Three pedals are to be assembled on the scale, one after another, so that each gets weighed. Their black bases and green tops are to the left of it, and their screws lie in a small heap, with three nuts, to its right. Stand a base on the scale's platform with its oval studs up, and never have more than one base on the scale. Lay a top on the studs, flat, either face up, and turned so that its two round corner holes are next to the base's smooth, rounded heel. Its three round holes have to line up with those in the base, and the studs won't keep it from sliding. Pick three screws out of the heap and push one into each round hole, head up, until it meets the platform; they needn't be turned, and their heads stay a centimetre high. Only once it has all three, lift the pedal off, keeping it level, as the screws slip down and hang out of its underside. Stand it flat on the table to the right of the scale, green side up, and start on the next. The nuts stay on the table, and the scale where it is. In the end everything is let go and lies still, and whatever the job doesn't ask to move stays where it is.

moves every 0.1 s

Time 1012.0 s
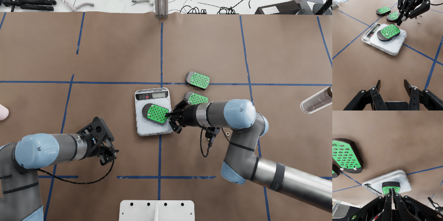C570 R503683310439576523465500406006 L453688283531593521557500418071

R500502500500500500508
R501499499500500500508
R501496499500500500508
R501491499499500497506
R501486500498500495500
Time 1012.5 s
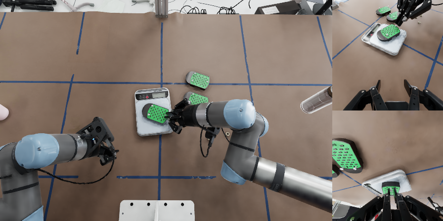C570 R503682309439576523465500406014 L453688283531593521557500418071

R497486502495500485540
R493486505492500477540
R485490507488500465540
R480494509484500457540
R479501509483500454540
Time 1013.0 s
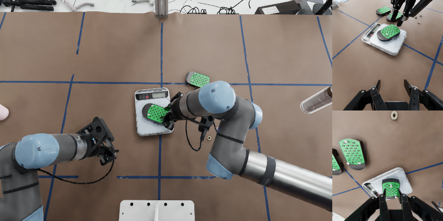C570 R499680311462591514465500406044 L453688283531593521557500418071

R480505508483500455540
R485513506486500464536
R489519504489500472533
R493522503493500482529
R497525502496500489518
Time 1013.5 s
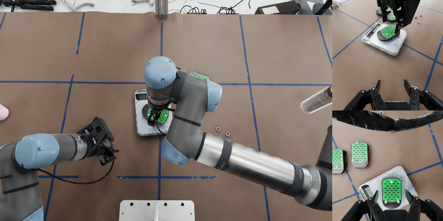C570 R494685313497600501465500406084 L453688283531593521557500418071

R498521500498500494505
R499516500
R500510500
R499506500
R499503500
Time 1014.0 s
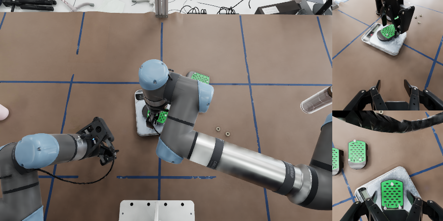C570 R494689313501600500465500406087 L453688283531593521557500418071

hold
hold
hold
hold
R500499499500500500462
R501499499500500500462
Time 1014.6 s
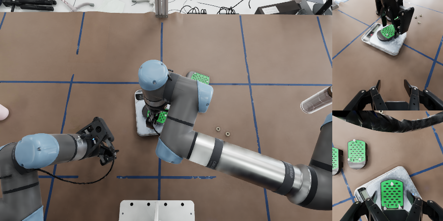C570 R494690313501600500465500406087 L453688283531593521557500418071

R501500500500500500462
R500499500
R501500500500500500471
R501500500500500500484
R501498500500500500484
R501496500500500500484
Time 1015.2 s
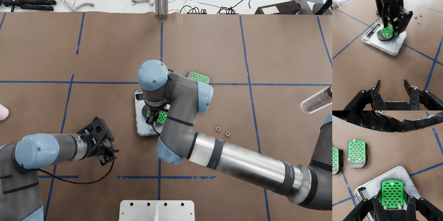C570 R494689313500600500465500406065 L453688283531593521557500418071

R502489499
R502482499
R510477493
R517474487
R532478474
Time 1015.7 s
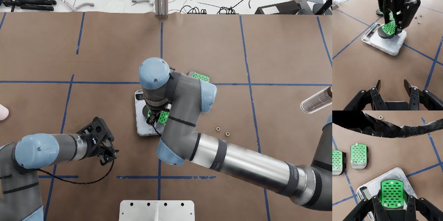C570 R496684311500600500465500406065 L453688283531593521557500418071

R545483463
R557490452
R565494443
R569498439
R571500437
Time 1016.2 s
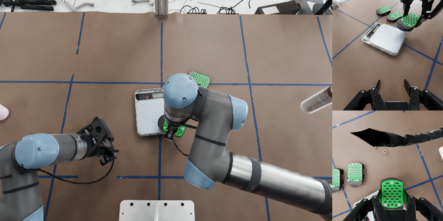C570 R512681297500600500465500406065 L453688283531593521557500418071

R569508439
R566514442
R557524450
R548531457
R536534468
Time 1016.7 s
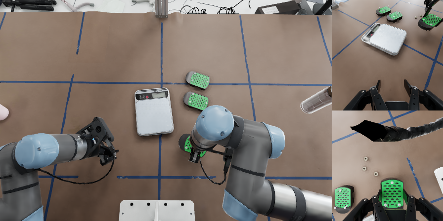C570 R531686280501600500465500406065 L453688283531593521557500418071

R526535477
R517531486
R510527492
R506522496
R503517498
